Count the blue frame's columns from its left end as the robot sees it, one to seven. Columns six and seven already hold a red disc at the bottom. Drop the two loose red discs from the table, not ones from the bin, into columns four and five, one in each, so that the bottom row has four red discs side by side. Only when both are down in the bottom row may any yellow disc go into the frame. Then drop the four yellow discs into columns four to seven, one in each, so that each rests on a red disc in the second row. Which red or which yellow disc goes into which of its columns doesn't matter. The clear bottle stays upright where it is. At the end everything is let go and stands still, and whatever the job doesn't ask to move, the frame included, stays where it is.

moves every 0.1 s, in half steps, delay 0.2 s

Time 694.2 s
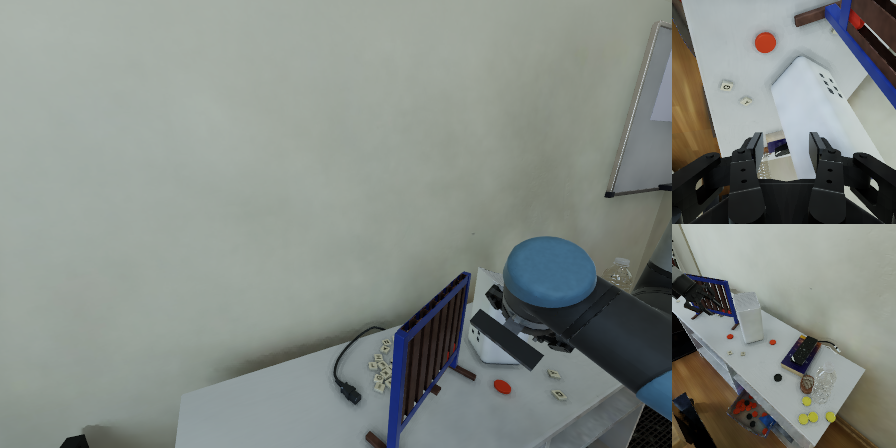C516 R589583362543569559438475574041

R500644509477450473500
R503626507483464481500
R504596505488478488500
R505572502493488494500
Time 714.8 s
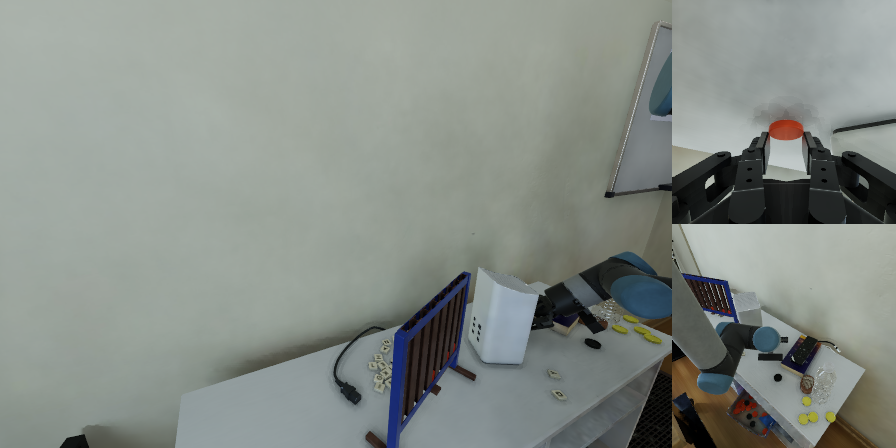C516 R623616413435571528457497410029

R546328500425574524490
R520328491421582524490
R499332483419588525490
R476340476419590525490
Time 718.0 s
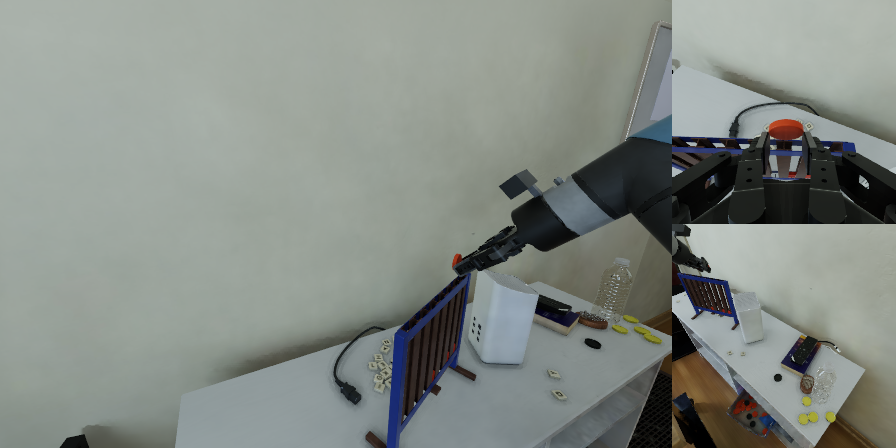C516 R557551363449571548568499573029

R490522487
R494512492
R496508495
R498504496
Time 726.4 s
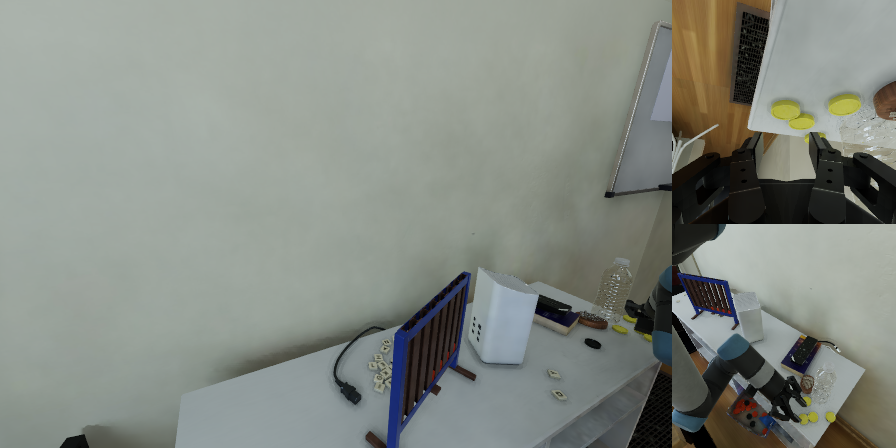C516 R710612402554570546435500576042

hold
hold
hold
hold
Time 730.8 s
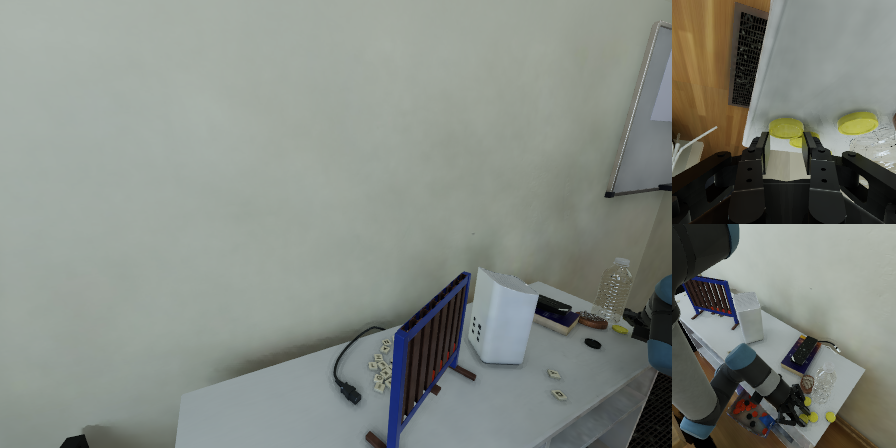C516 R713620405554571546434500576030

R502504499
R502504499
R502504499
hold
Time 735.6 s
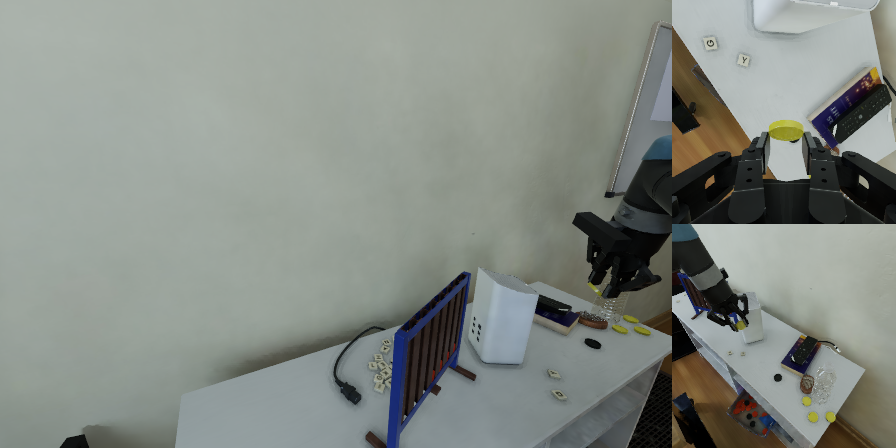C516 R637569378508595529506471595029

R274438429506540567490
R274442429506538567490
R272446430506538567490
R275452431505536566490
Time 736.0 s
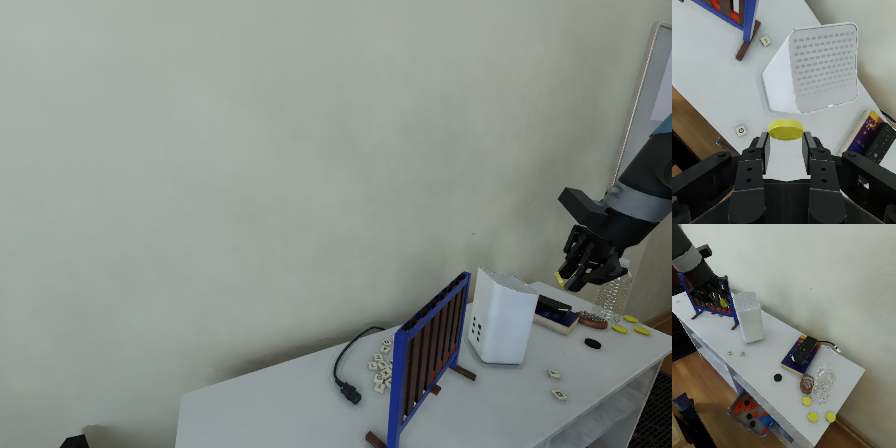C516 R610561370486593533531473591029

R275458431505536566490
R284468436505534561490
R292476439504532559490
R315488446504528553490
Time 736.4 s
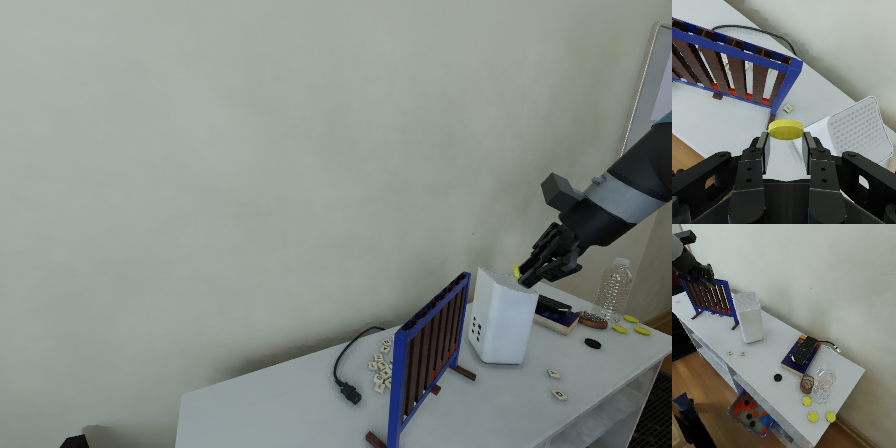C516 R583555363467586539551481584029

R337498452501524548490
R369510460501520537490
R394518468499516529490
R426520476500510520490
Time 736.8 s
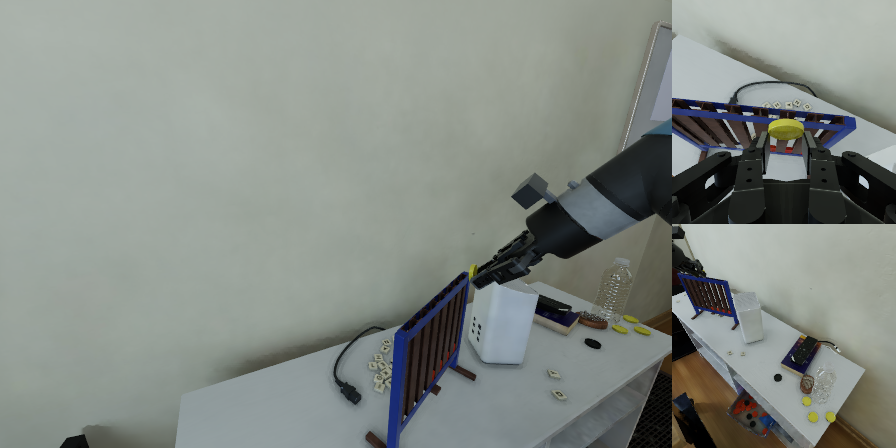C516 R560553357454576546564493576029

R449522483499506512490
R469516490499504507490
R482510493
R490504498
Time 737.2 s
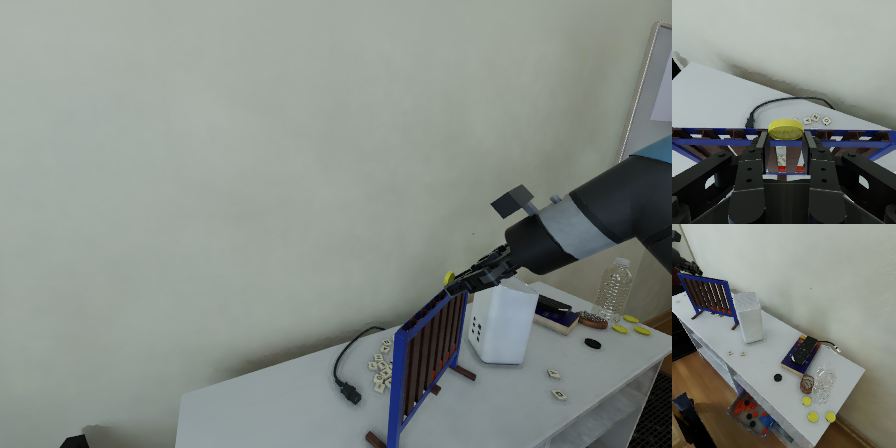C516 R550555354449571548569499573029

R495502498
hold
hold
hold
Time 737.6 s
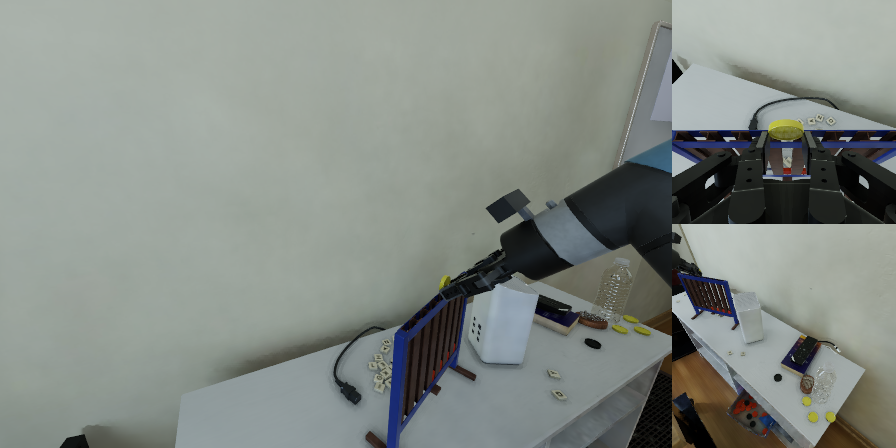C516 R549556354449571548569501572029

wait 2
R497502503
R496506506
R494510507
R495514509
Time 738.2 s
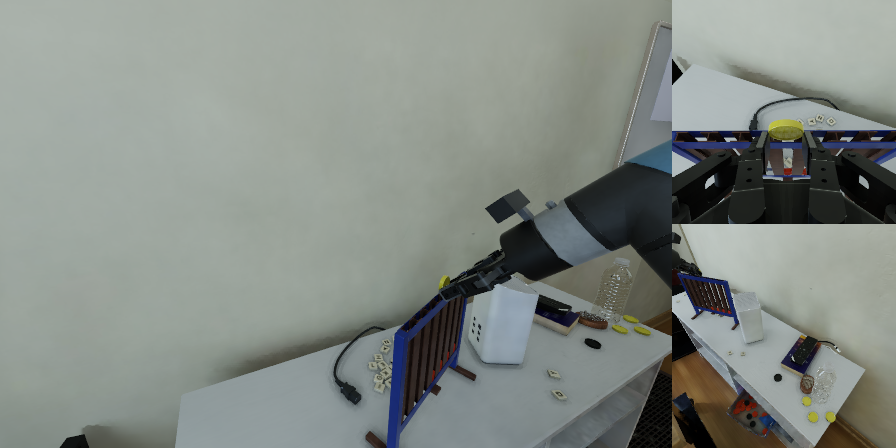C516 R548556354449571549569501572029

R497516508
R497516508
R498516505
R500514504
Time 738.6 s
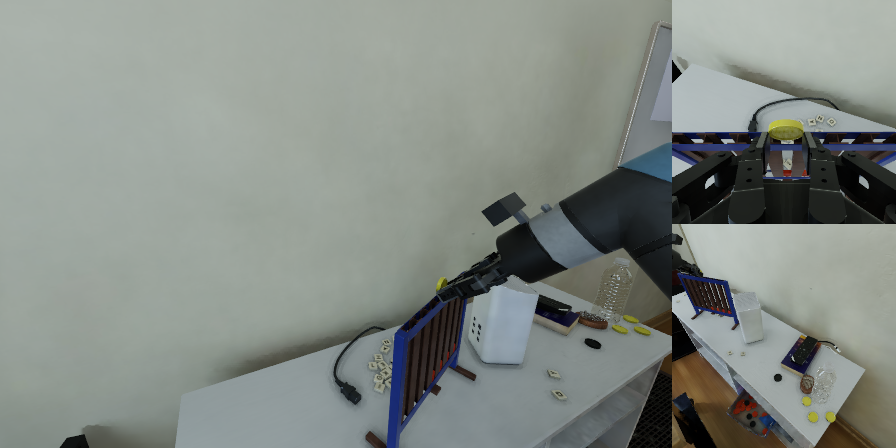C516 R548558355449571549569501572029

R499510503
R501506502
hold
hold
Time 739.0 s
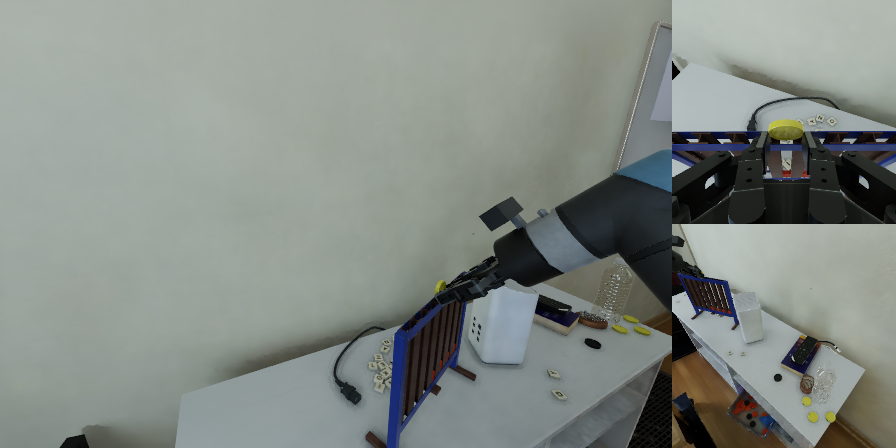C516 R547559355449571549569501572029

hold
hold
R500500500500500500514
R500500500500500500513
R500500500500500500513
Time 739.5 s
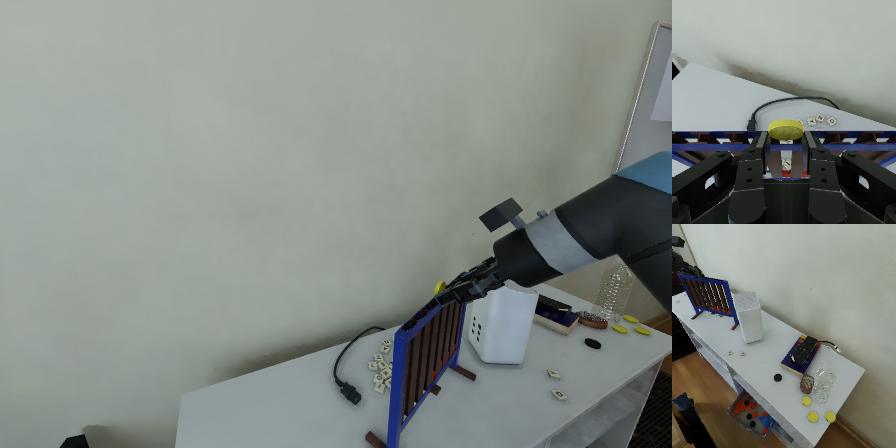C516 R547560355449571549569501572029

R500500500500500500513
R500500500500500500509
hold
hold
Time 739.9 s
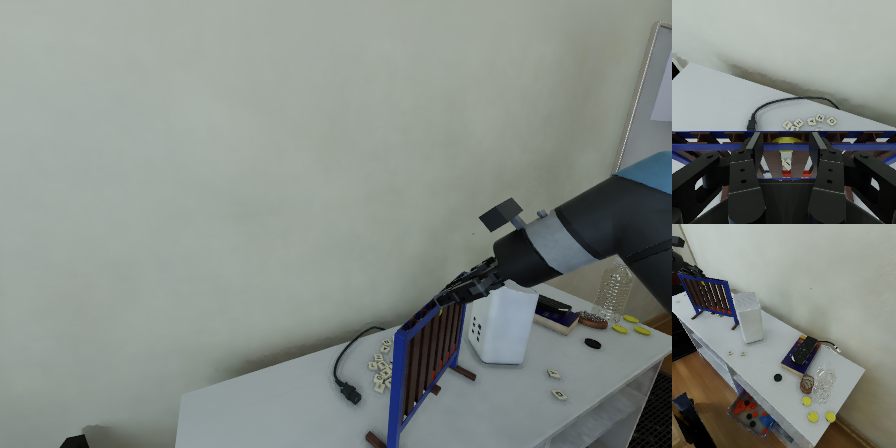C516 R547560355449571549569501572042

hold
hold
hold
hold
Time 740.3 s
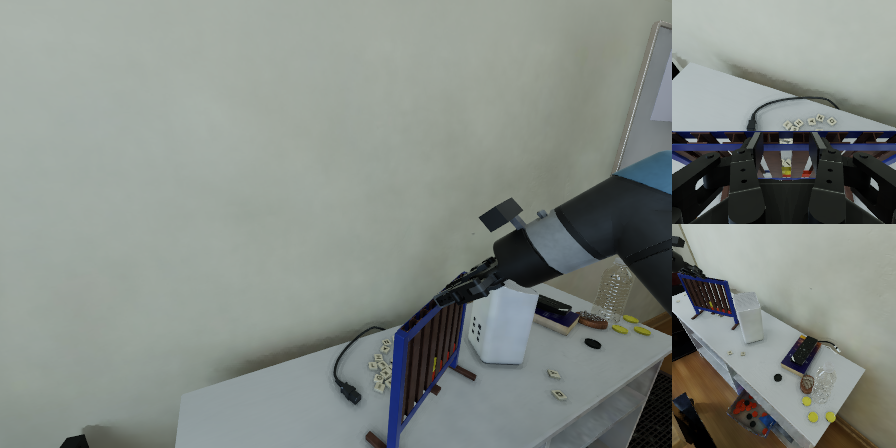C516 R547560355449571549569501572042

R508496499
R516492497499504498500
R543482503493518494500
R567474508489532490500
R605464526479550487500
R637458542475564487500
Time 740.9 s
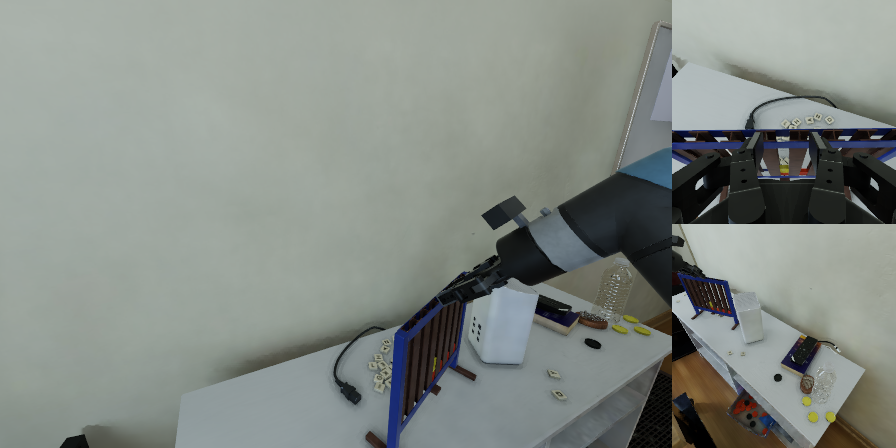C516 R549559355451572549571500571042

R664452561468574488500
R682450575467580490500
R693452586464582494500
R698454592462580497500
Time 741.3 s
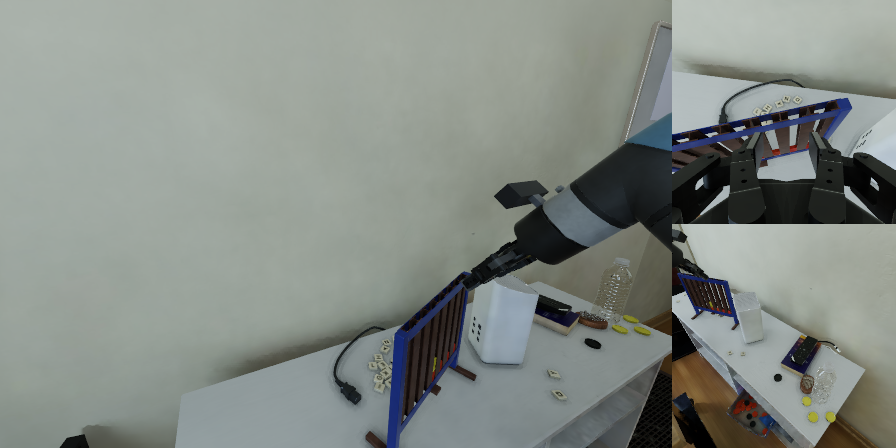C516 R564554360467579552586502551042

R702458597461578502500
R704460600461576506500
R705466602461574511500
R706470606460572513500
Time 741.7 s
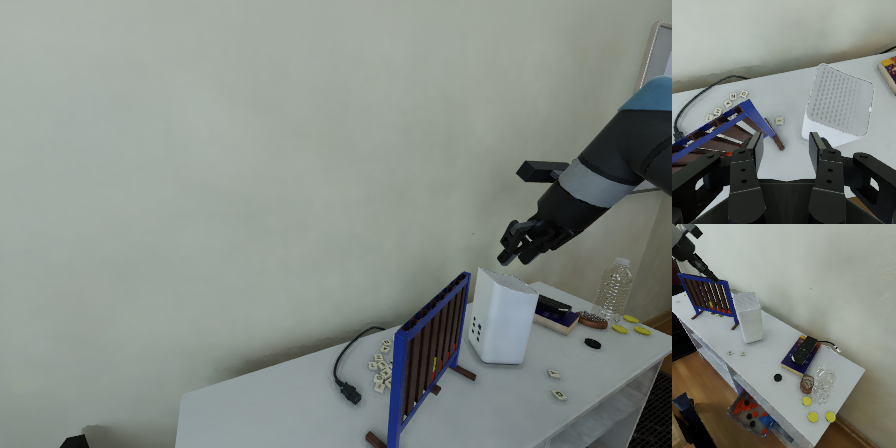C516 R587549371485587546598506520042

R707476608460570518500
R707480608459568520500
R708486610458566523500
R708492610457564526500
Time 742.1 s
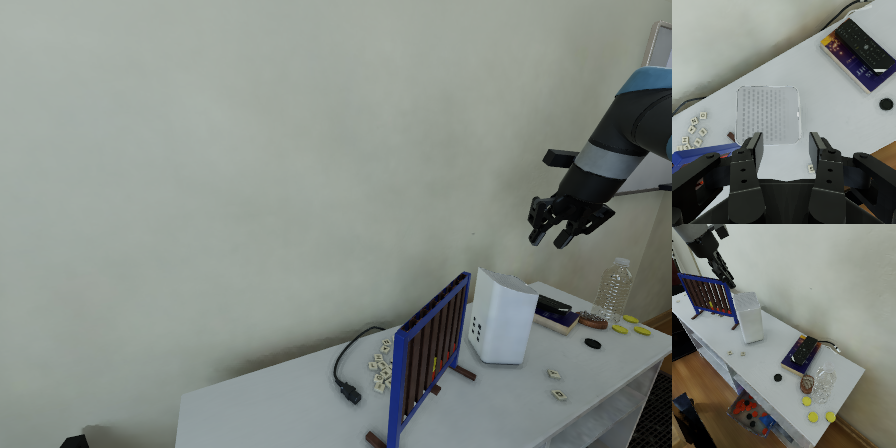C516 R612546384493594534599512488042

R710500609456562530500
R710506609457560532500
R710514609456556535500
R711522606454554535500
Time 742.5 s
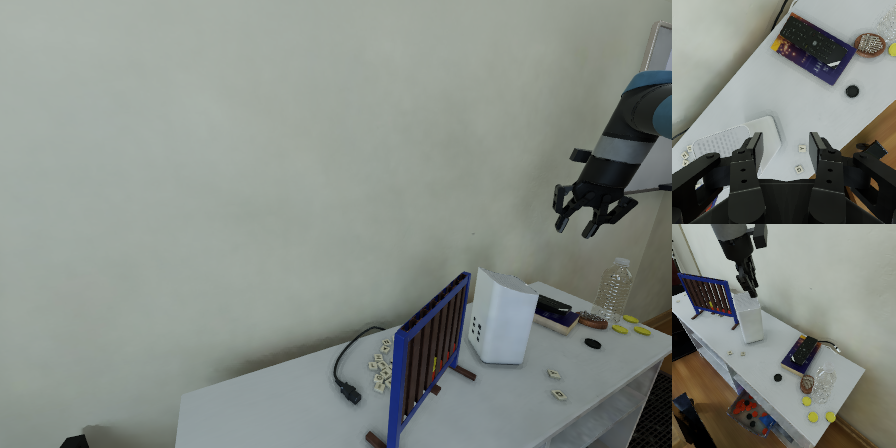C516 R637545398490598519590517460042

R710534604455552537500
R709542602454550540500
R707556597452548541500
R705568593452546541500
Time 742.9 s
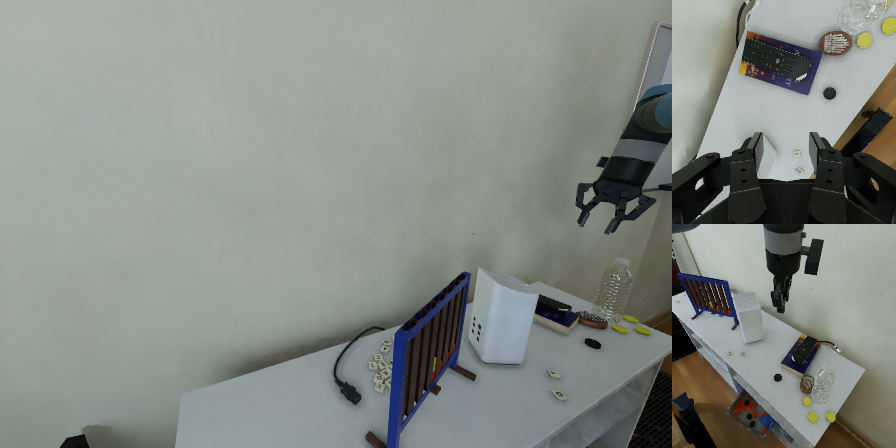C516 R662547411478598505575520437042

R699586585452542541500
R693600577452540541500
R681622564452536541500
R671638556454534540500
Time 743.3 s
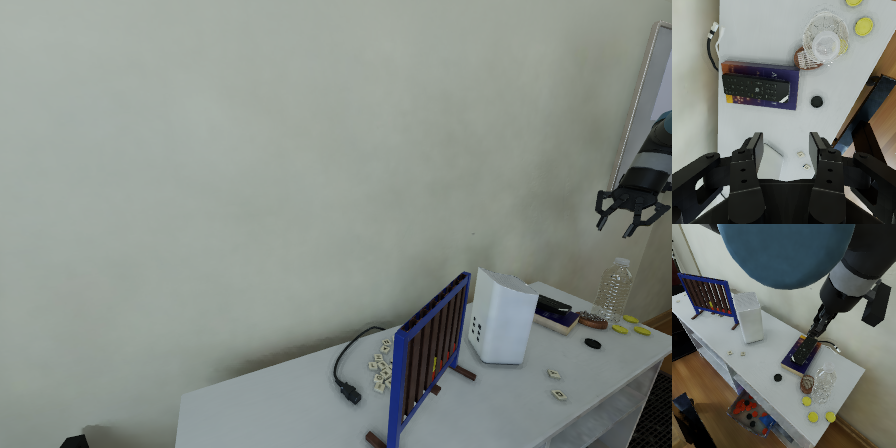C516 R687555423462592491558517421042

R652662538455530537500
R636678525459526536500
R610690506465520529500
R588696492469516524500
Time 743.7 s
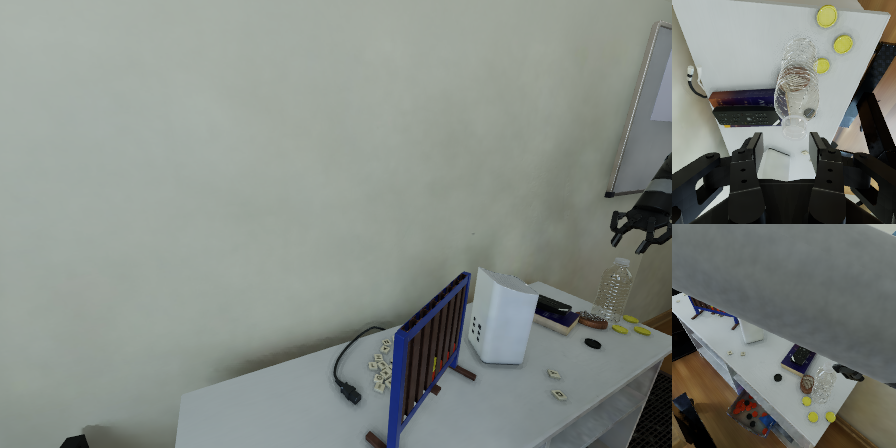C516 R708571430445582481544509411042

R564686481479510516500
R544674472487506510500
R528648470492504506500
R518626470
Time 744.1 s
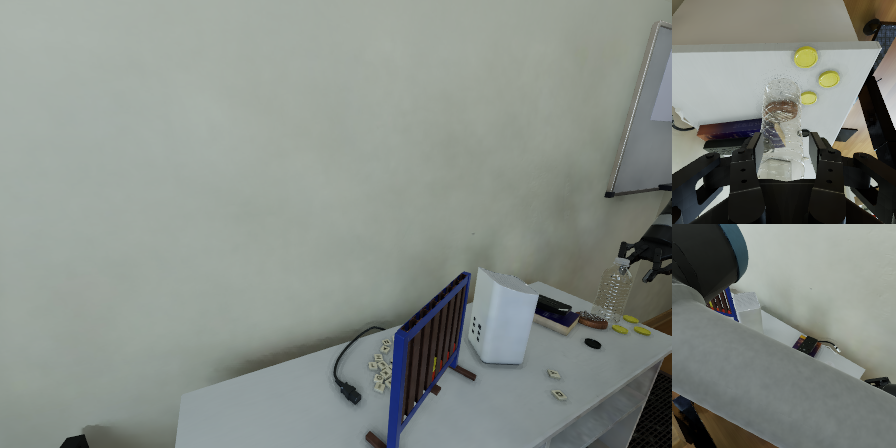C516 R719593430435572476537502407042

R509596476
R505572481
R500548485
R500530489
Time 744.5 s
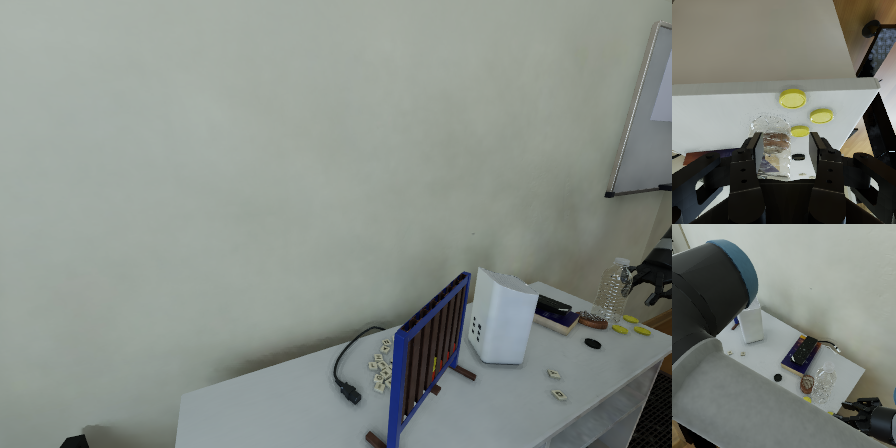C516 R722609427434571475536500407042

R499518492
R499510494
R498506496
R498506496
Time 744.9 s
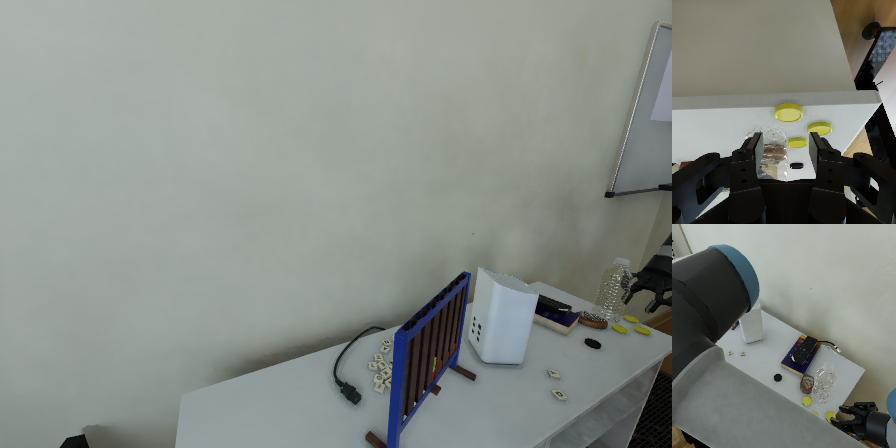C516 R723613426434571475536500407042

R498504496
R499504498
hold
hold
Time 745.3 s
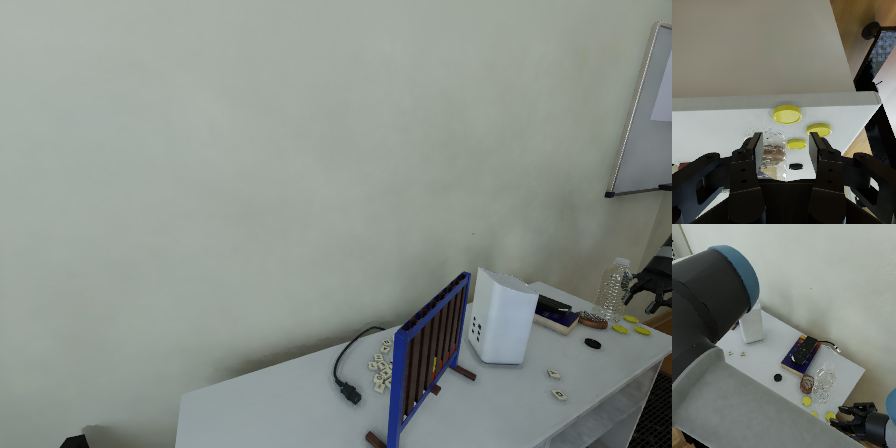C516 R722613426434570475536500407042

hold
hold
hold
hold
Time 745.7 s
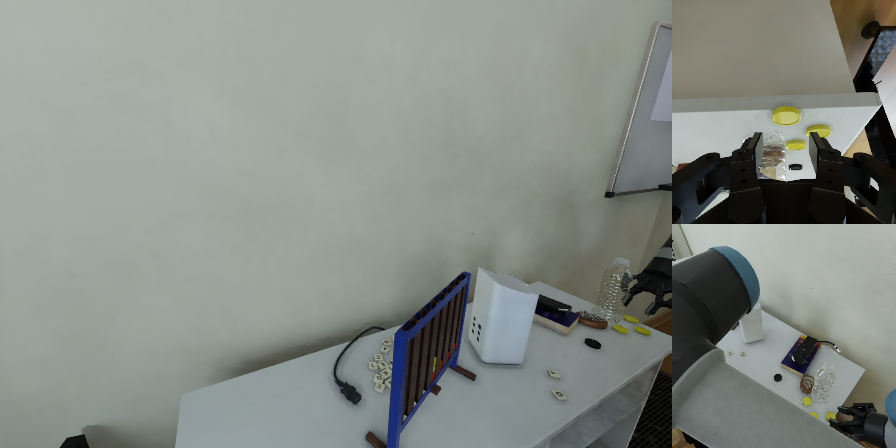C516 R722614426434570474536500407042

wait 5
R493506499
R487512495
R482522493
R476528491
R474530492
R475530493
R479524496
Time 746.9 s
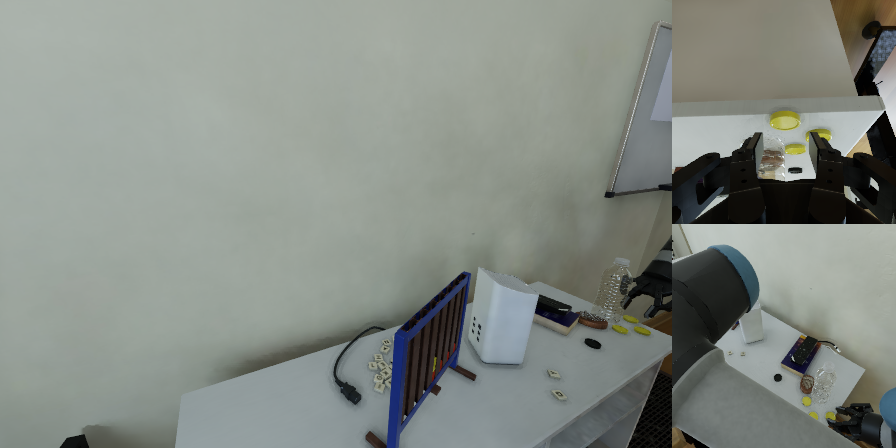C516 R721617425434570474536500407042

R484518498
R489510500
R492502501
R494500501
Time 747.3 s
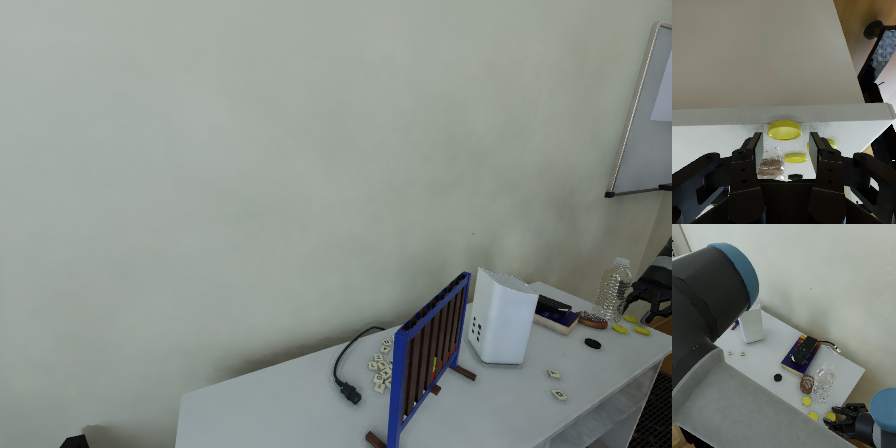C516 R719620424434570474536500407042

R495498502
R495496502
R495496502
R496496502
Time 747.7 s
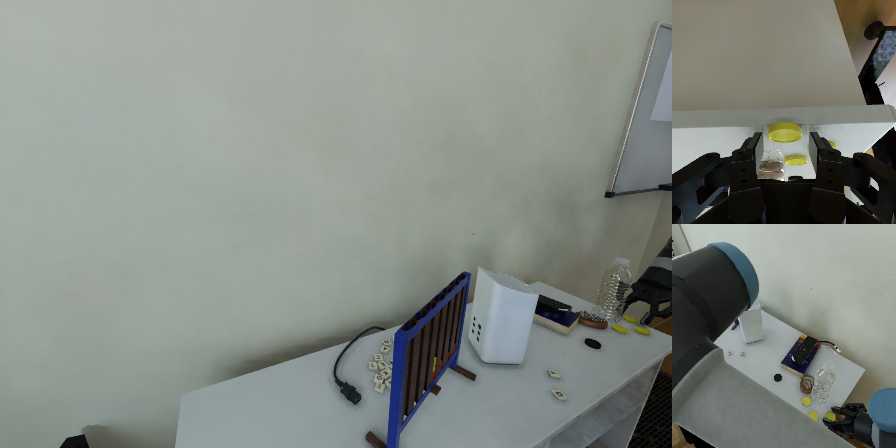C516 R718621424434570475536500407042

hold
hold
R502498499502500499494
R502500499502500499494
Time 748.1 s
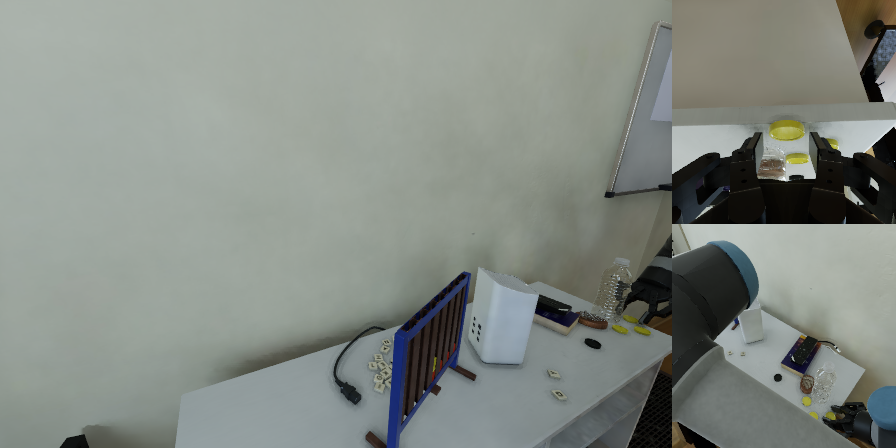C516 R718620424434570474536500407042

R502500499502500499494
hold
hold
hold
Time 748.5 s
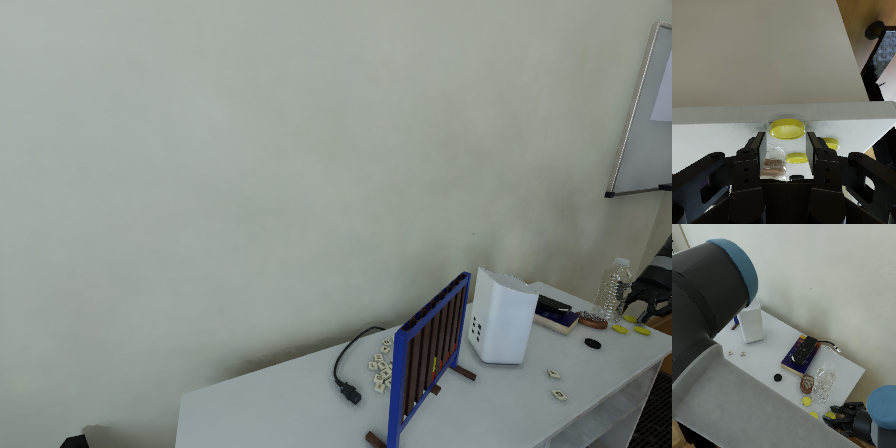C516 R718620424434571475536500407036

hold
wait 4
R500500500498500501465
R500500500498500501465
R500500500498500501465
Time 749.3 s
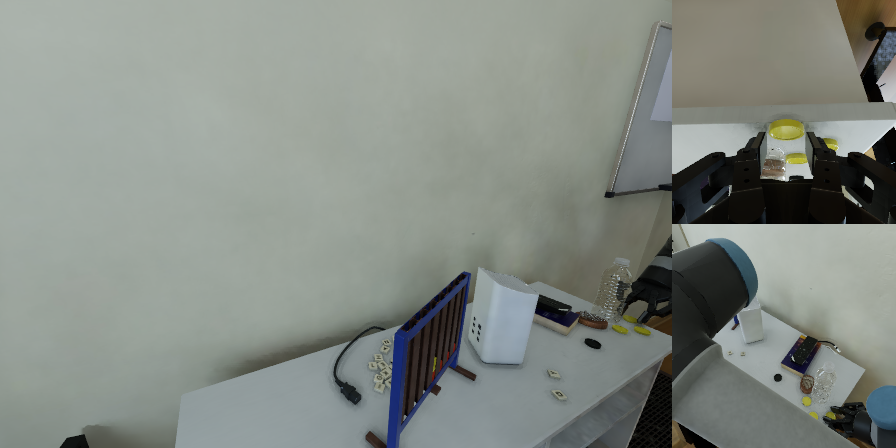C516 R718620424434571475536500407035

hold
R498504501500500500472
R498506501500500500471
R498504501500500500471
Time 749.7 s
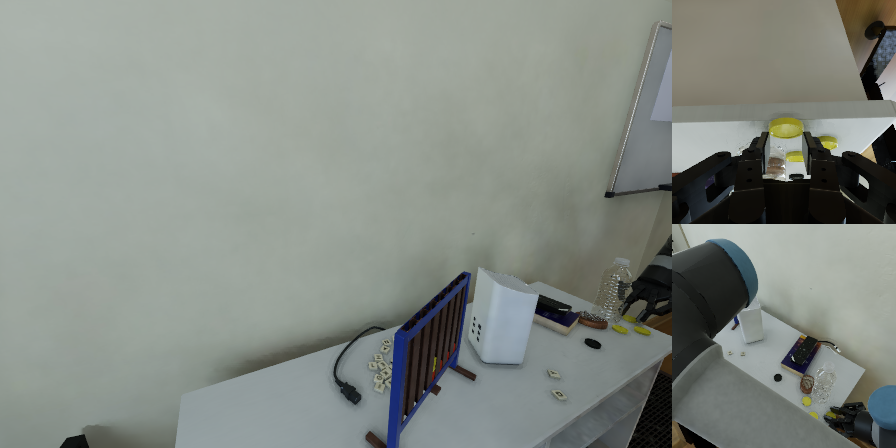C516 R718620424434571475536500407029

R498504501
R500504500
R500504500
R497504499
R497504499
R497504499
R497504499
R497504499
R497504499500500500514
R497504499500500500513
R500502500500500500513
R500500500500500500513
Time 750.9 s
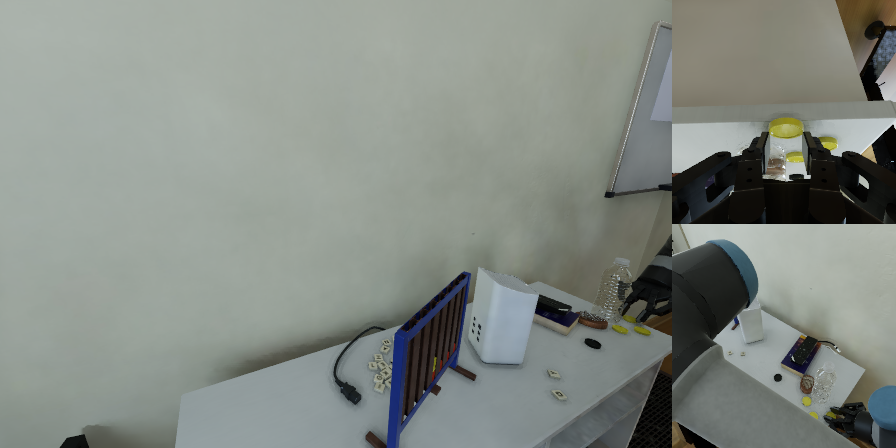C516 R718620424434571475536500407029

R500504500500500500510
R497506499
R497506499500500500495
R497506499500500500495
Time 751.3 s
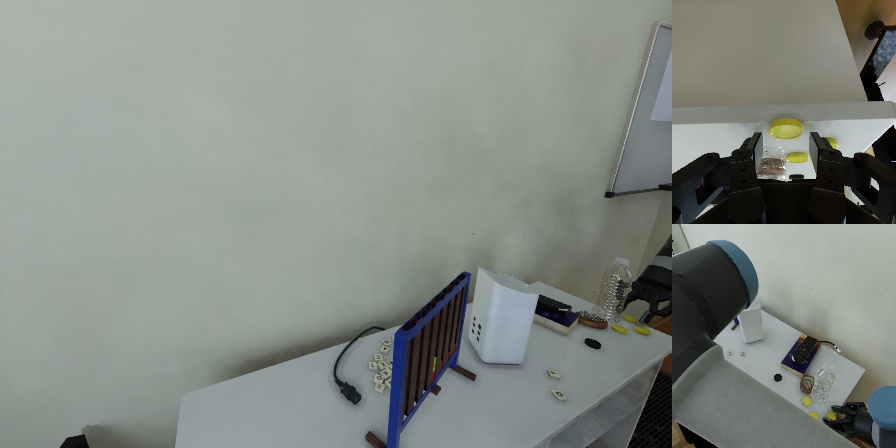C516 R718620424434570475536500407042

R497504499500500500495
R497504499
R497502499
hold
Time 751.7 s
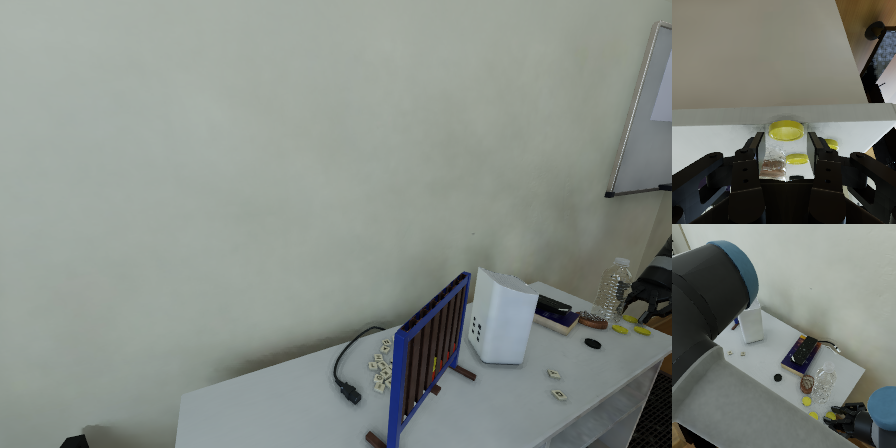C516 R718620424434571475536500407038

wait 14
R499500498500500500463
R499500498500500500463
R499500498500500500463
hold
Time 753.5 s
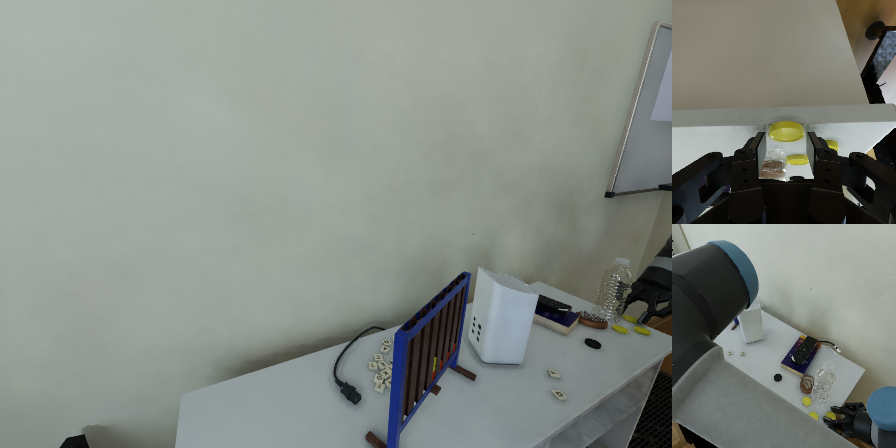C516 R718621424434571475535500407037

R499496498500500500472
R499496498500500500471
R499496498500500500471
R499496498
R499496498
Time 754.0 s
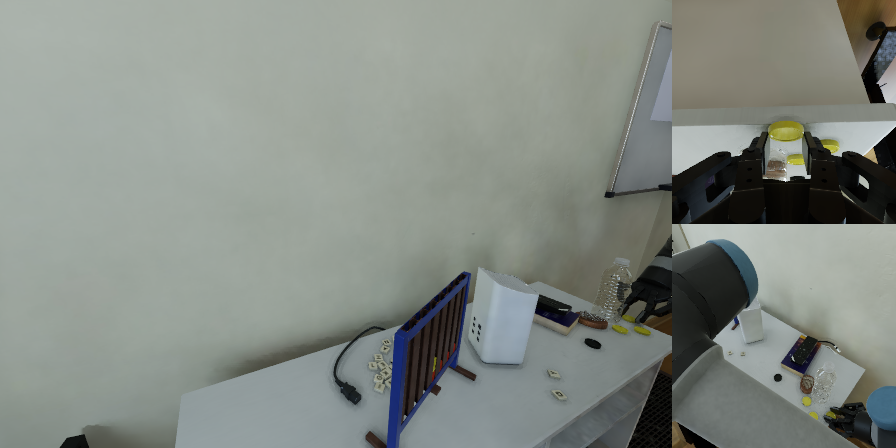C516 R718621424434571475535500406029

R500496500
R502496499
R502496499
R502496499
R502496499
R502496499
R507486497
R513476494
R523446483504498498490
R532418473505496498490
R527376457515492494490
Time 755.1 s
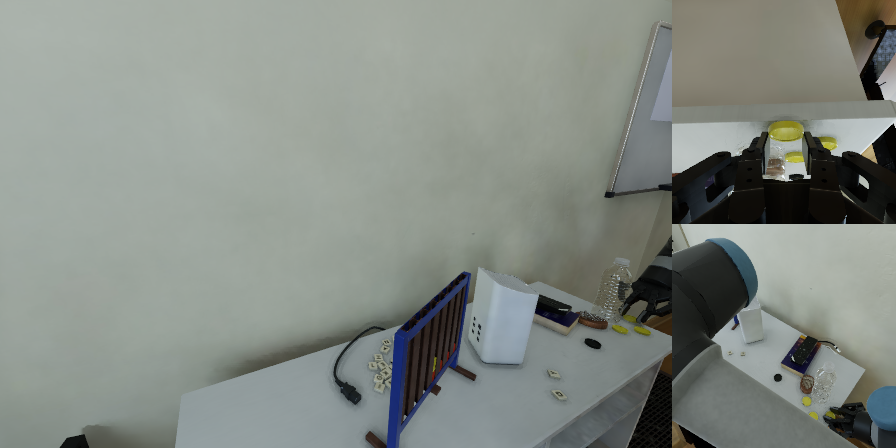C516 R718619424434571475535500406029

R519340444519488489490
R488316433528482485490
R462300425534478483490
R426300421538476481490
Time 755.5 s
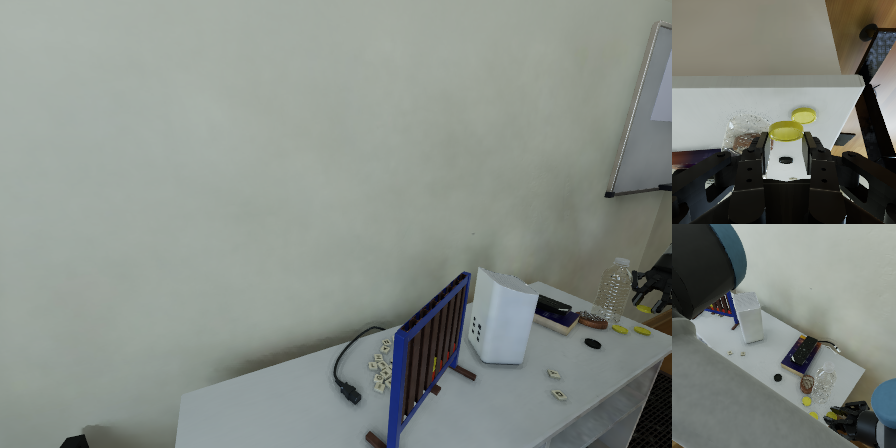C516 R721606419436573476538504408029

R401304419539472480490
R375314420541470480490
R356322421541468480490
R340334424541466480490
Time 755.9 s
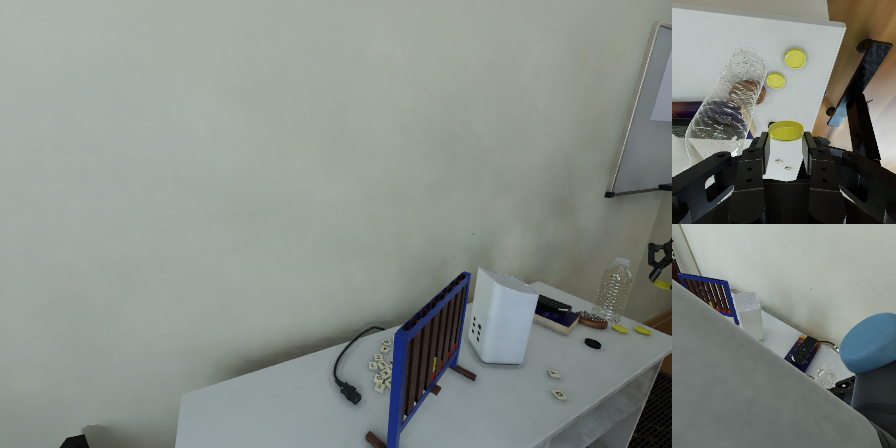C516 R714583410443580482547514413029

R328344427543464479490
R318354429544462481490
R311362433544460481490
R304372433544456481490
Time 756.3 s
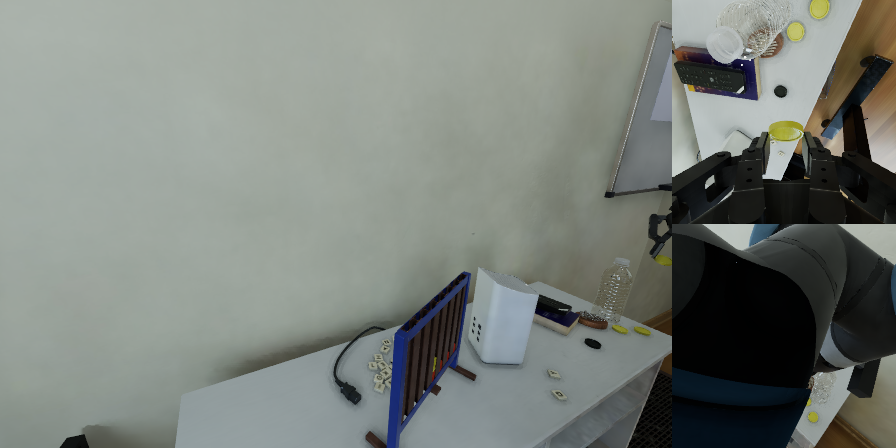C516 R696562401452587489560523424029

R299378436544456481490
R295388437545454482490
R291394437545452482490
R287402439546450484490
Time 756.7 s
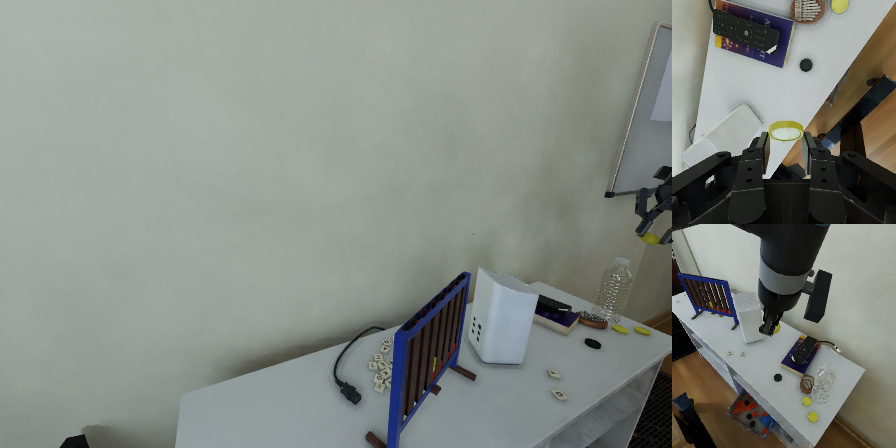C516 R673546393461592498574530440029

R285408438547450484490
R283418438548448485490
R281424439550446485490
R276436439551444486490
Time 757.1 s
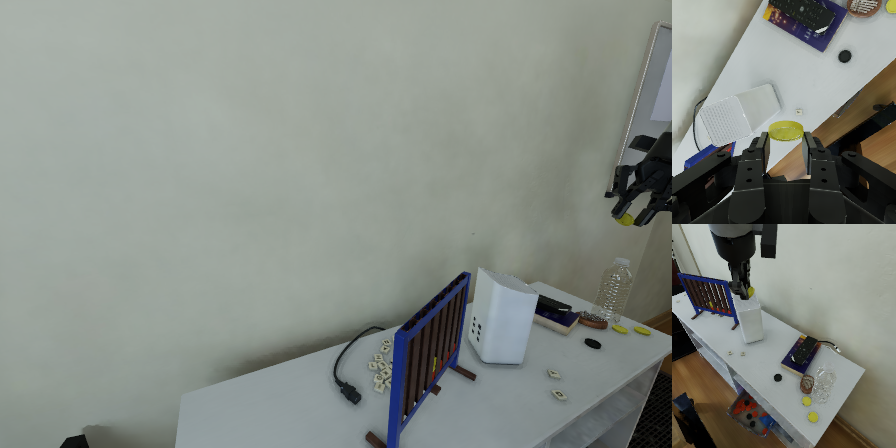C516 R648533385467594508586534462029

R275442440553442486490
R273454441553440487490
R271464441555438487490
R271480441556436488490
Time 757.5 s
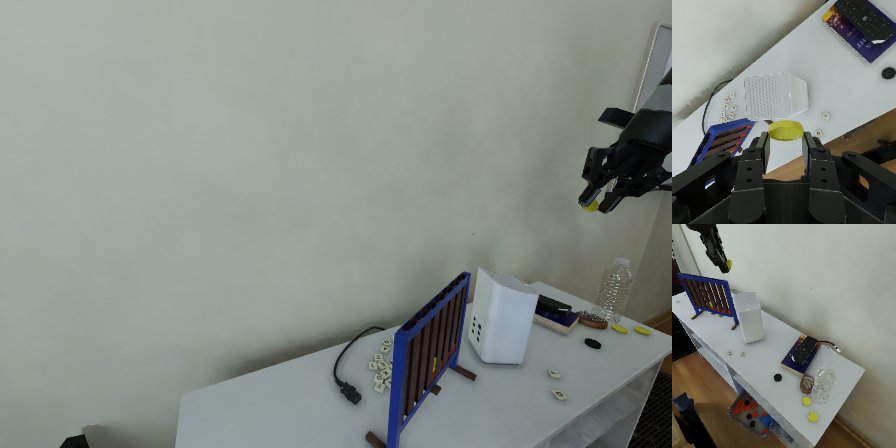C516 R622525378469593520594533490029

R271494441559434489490
R277516441560432491490
R282534441560430493490
R299562445559432494490
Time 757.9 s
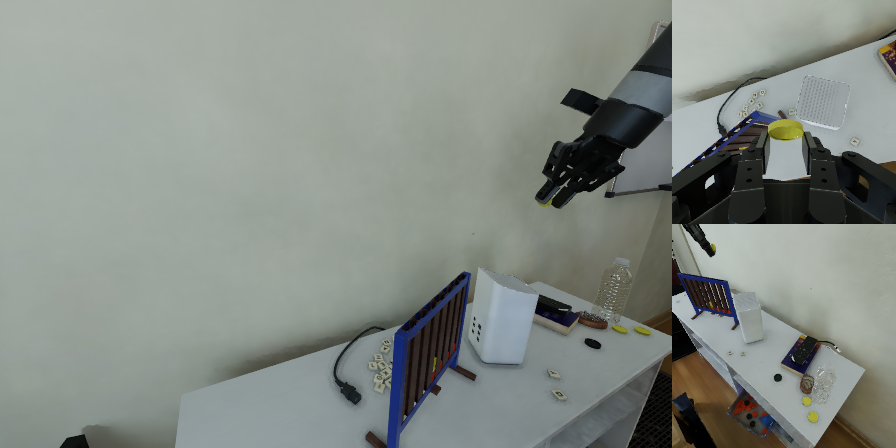C516 R594522372467589533594526522029

R313584447557434495490
R344606453551442497490
R371622456547448497490
R405624463539458498490
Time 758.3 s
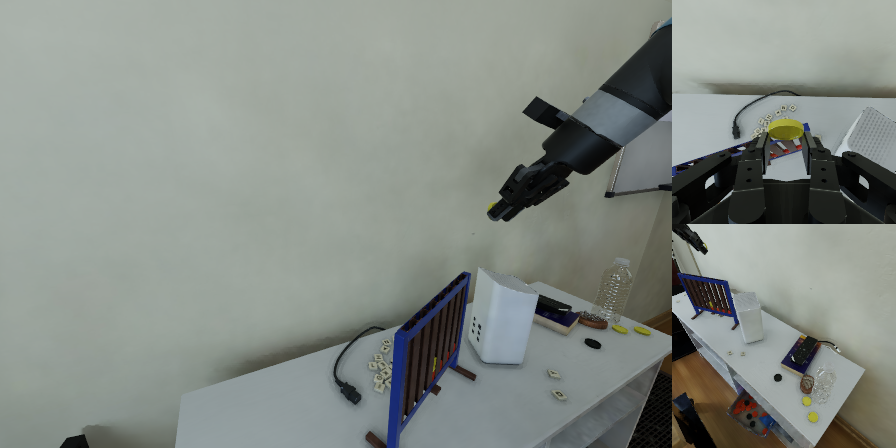C516 R570529366459580544584514552029

R432624469530466500490
R454612474522476499490
R471600480513486501490
R482578484506492499490
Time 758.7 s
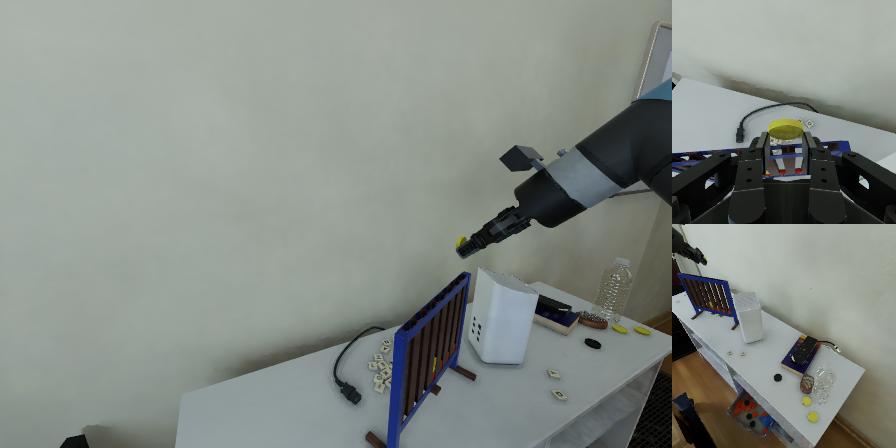C516 R557544362451573548573503569029

R488558488
R492538492
R495522493
R496512495
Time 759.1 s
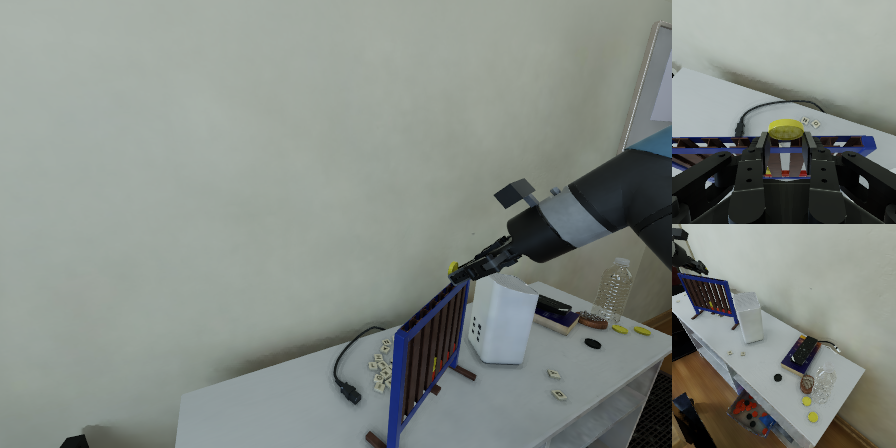C516 R555554361449571549570500572029

R498506496
R498502496
hold
hold
